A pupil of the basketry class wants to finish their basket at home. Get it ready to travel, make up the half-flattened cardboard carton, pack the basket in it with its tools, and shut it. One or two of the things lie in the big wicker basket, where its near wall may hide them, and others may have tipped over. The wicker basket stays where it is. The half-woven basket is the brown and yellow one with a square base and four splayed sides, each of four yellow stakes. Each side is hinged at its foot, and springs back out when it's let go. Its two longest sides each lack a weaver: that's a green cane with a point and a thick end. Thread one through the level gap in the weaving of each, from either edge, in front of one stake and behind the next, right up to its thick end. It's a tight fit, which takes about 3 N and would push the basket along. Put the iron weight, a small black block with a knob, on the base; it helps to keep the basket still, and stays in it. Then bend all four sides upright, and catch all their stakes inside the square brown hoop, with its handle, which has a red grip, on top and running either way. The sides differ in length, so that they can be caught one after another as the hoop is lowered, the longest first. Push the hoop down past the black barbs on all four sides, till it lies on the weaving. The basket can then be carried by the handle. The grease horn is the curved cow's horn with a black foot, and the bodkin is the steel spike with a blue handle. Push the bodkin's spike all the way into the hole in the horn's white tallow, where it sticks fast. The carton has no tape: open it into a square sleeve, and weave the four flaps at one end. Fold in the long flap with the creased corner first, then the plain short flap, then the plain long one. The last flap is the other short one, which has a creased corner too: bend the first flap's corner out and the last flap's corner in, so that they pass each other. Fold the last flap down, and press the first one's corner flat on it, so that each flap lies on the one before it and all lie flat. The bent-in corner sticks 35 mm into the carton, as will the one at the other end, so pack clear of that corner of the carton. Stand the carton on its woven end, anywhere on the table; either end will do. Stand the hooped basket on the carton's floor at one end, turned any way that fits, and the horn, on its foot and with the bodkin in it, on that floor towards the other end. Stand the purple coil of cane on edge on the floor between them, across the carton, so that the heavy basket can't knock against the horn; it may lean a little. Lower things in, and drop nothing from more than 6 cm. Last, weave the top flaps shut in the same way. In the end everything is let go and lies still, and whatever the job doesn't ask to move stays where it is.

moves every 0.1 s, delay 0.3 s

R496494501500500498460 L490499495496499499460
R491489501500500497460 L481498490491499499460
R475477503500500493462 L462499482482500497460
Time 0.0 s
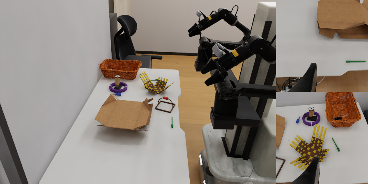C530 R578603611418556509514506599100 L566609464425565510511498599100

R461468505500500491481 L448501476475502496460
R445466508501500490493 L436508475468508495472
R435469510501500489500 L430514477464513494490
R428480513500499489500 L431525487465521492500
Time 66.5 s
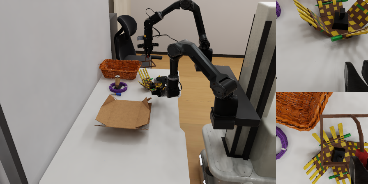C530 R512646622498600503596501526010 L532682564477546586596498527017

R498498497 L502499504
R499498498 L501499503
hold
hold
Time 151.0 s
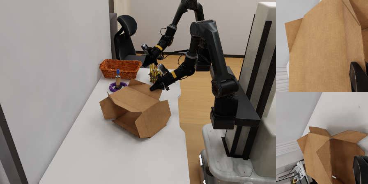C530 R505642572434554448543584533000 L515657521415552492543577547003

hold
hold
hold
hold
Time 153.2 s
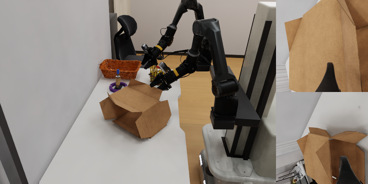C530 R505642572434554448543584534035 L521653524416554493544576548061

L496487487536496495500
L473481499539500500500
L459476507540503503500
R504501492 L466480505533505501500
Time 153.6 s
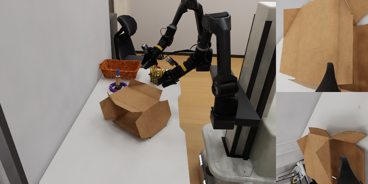C530 R505642572434554448543584534035 L527646519421561504545554571061

R507501484500499500500 L479486500526507497500
R514503470500497500500 L488492496520508495500
R520506459501497499500 L491494494518508494500
R524507452501496498500 L498500487515506491500
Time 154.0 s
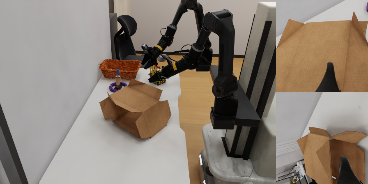C530 R505641570434554447542584534035 L514638520420554528545522586061

R525508450501497498500 L506506480511504488500
R526508451501497498500 L511511474509504485500
R525508451501497498500 L512513472508503484500
R523507452501497498500 L519519462504500482500
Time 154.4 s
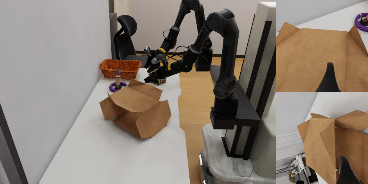C530 R511642554437554443539584537035 L511636515427553542551501586061

R521505451500497499500 L526525453500497480500
R517504461 L530531449498494479500
R514504470500499499500 L531534449497492479500
R508503485 L530537455500492480500
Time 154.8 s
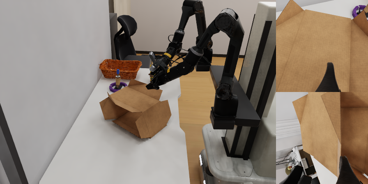C530 R519644536441555441538584539035 L515640502436563545548486587061

R504502494 L528540460503492480500
R501501499 L524545474509493482500
L521548487515494485500
L517548497518495487500
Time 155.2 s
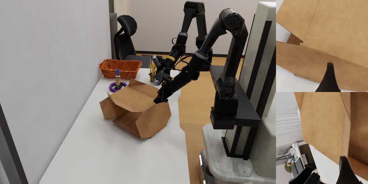C530 R522645529442555440538584540035 L522650485447577536533479592061

L514547501520495489500
L512546502520494490500
L509545502520494491500
L506535503517496494500
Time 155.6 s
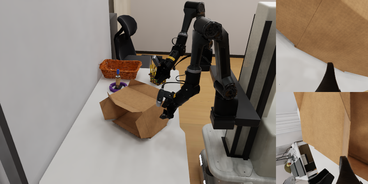C530 R522645529442555440538583540035 L528667480458579546519458589061

L506526504514497496500
L504513505509499498500
L504504506505501500500
L503500506503502500500
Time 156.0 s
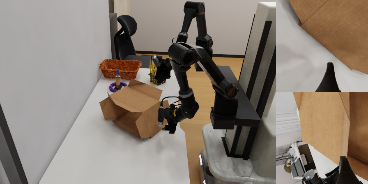C530 R523645529442555440538583540035 L529680479461573556507442581061

L503499505
L503499505
L504499505
L503500504
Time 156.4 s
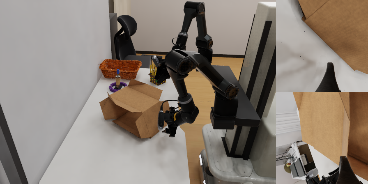C530 R523645529442555440538583540035 L529681479461572558507440580061

L502500503
L501500502
hold
hold
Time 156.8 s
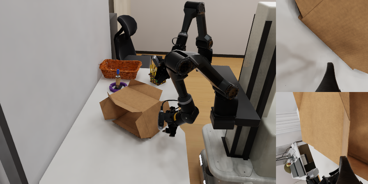C530 R523645529442555440538583540035 L530681480462571559507438579061

hold
R495505493502500498500 L497503503
R490510487505500496500 L494506505
R485517481506500495500 L490508506
R482522478506500495500 L488509505
R484522481504500497500 L490506502
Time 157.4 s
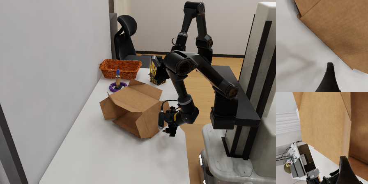C530 R521646527443557441540582541035 L530682481463571560508438578061

R487519485502500498500 L494503500
R493512492 L496502499
R497506497 L497502499
L497501499
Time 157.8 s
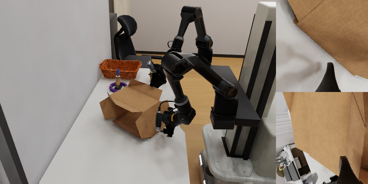C530 R515653520445562444543578545035 L528684483463570560508437578061

L497501499
L498501499
hold
hold
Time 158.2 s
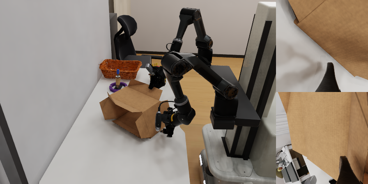C530 R514655519446563444544578545035 L527684483463571560507438578061

hold
hold
R500500500501500500465
R500500500501500500465
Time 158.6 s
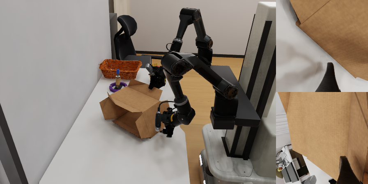C530 R514655519446563444544578545035 L527684482462571560507438578061

R500500500501499501480
R501502501
R502503502
R502503503
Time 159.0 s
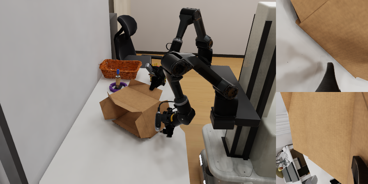C530 R514654519445562444543579545003 L527684482462571560507438578061

R502503502
R502503502
R502503502 L498500502
R502502502 L496500503
R502500502 L495500504
R501498501 L494499505
R501496501 L493499505
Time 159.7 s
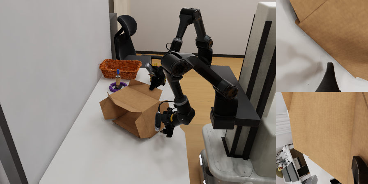C530 R514654519445562444543579545003 L527684483462571560508438578061

R501495500 L492499505
R502494499 L491499506
R502493497 L490499506
R503493496 L489498506
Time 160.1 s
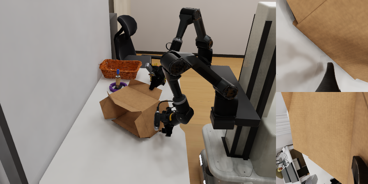C530 R514654520445563445543578545003 L526685485463571560507438578061

R503492494 L489498506
R504492492 L488499506
R505492490 L488499506
R506493489 L487499506
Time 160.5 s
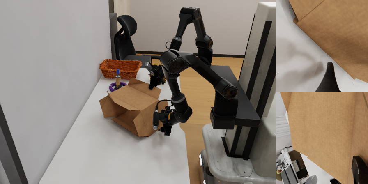C530 R513654522445564446545577545003 L525684487463571560507438578061

R507493488498497501498 L487499506
R507493487498497501498 L489500505
R508493486498496501498 L491500504
R508494486498496501498 L492500503
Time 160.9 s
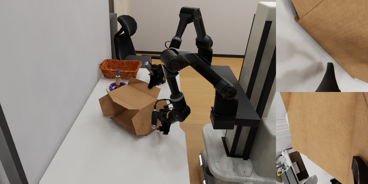C530 R512653523444564447546577545003 L523684488463571560506438578061

R509494486498496501498 L492500503
R508494485499496501498 L492500503
R508494485499496501498 L492500502
R509494485499496501498 L492500502
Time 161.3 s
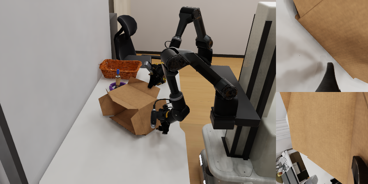C530 R512653523444564447546577544003 L523684488463571560506438578061

R509494485498496501498 L492500503
R508494486498496501498 L492500503
R508494486499496501498 L492500502
R508494486499496501498 L492500502
R508494486499496501498 L492500503
R508494486499496501498 L492500503
R508494486499496501498 L491500504
R508494486499496501498 L489500505
R508494486499496501498 L488500507
R508494486498496502498 L487500508
R508495486498496502498 L486500509
R508495486499496502498 L485500509
R508495486499496502498 L485500510
R509496485499496502498 L485500510
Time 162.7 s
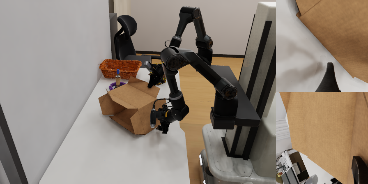C530 R512653524444564448547577544003 L522684489463572559505438578061

R509497486499495502498 L500500500500500500500
R505499491500496501498 L500500500
R502501497
R496502503 L498498499
